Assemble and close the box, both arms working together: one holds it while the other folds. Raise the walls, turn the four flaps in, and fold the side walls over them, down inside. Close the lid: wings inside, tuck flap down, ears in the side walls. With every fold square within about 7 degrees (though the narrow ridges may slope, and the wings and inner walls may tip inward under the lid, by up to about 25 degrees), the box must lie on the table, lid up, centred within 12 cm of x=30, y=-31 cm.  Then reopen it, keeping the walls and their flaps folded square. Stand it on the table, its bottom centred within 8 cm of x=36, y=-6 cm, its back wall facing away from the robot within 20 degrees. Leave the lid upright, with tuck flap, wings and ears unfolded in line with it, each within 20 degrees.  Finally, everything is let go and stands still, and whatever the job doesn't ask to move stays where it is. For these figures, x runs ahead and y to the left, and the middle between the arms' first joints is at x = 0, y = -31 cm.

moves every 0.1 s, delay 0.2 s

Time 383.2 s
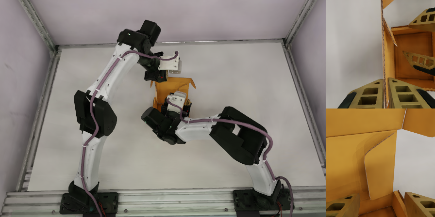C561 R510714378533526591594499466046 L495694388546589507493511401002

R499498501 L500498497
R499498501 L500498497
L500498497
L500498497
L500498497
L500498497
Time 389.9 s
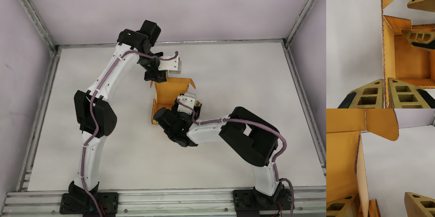C561 R519715377534527590594496466046 L494694388546589506493511401002

R487496475498500496500 L500497498
R492494468497500494500 L501497498
R509491465497501494500 L503495505503500499500
R523486464498502494500 L505493512506500498500
R540486471499502495500 L506492513508499497500
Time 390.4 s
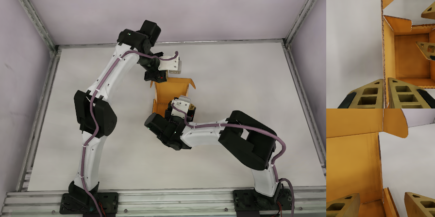C561 R512712371531527591595500468046 L494694388546589506493511401002

R551493477499502493500 L507491514510499497500
R546501484498502492500 L507490512511499496500
R541503491493498497500 L505487503510499497500
R541503498489494504500 L503483494509499497500
R532503500489494504500 L507468500513500494500
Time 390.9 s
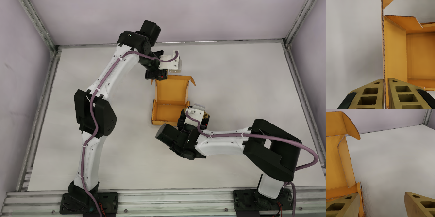C561 R525708361532528591594499467046 L494698392545589510494515401002

R512504501487490508500 L515444507523500489500
R493509501489490504500 L520429515527500485500
R493514498490491501500 L521427517526501485500
R497513498493494498500 L523430521524501484500
R499512497489493503500 L522437517525501485500
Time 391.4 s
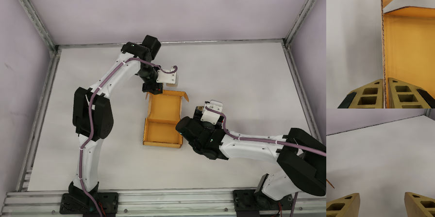C561 R535705361525538589596505471046 L489708384536593503494505400002

R500511496486490507500 L521438511527501485500
R500510495482488511500 L520437505529500485500
R501512493484489506500 L523432511529501484500
R499517492486491500500 L525430520528501484500
R498520492489493496500 L525432526526500484500
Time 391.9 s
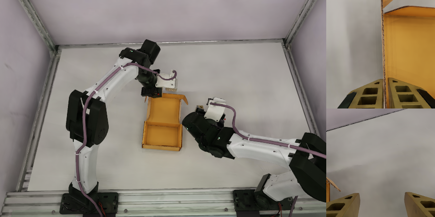C561 R534705361515545588596513476046 L488709380535593506494508401002

R500520491486491499500 L522438518526500484500
R501519491482488504500 L521440510528500484500
R502517490479486508500 L521440503530501484500
R500516488478484510500 L524435504533501483500
R497517486482485506495 L525432514531501483500
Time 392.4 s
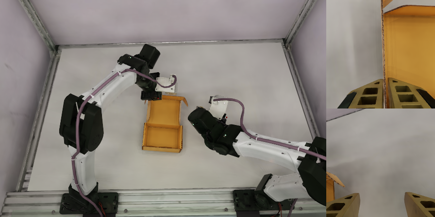C561 R534706361504556583596520482046 L488709377535593513494516401002

R494518486486488502495 L525432522528501483500
R494517487489490499500 L525433528525500483500
R497515490492493498500 L523436525523500483500
R498514490488491502500 L522440516525501483500
R499514489484488507500 L521442508528501483500
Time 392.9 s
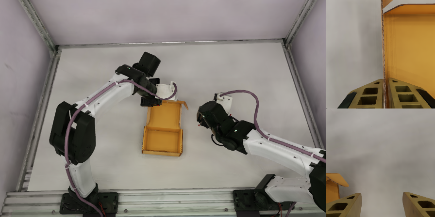C561 R534707360491565575595527488042 L489708374536591521493525403002

R499512489481486511500 L520447502529501484500
R495508488481484514500 L520451502530501485500
R491506486480482515500 L520456505529501485500
R488503486480482516500 L519458506529500485500
R486499487481481518495 L520457508529500485500
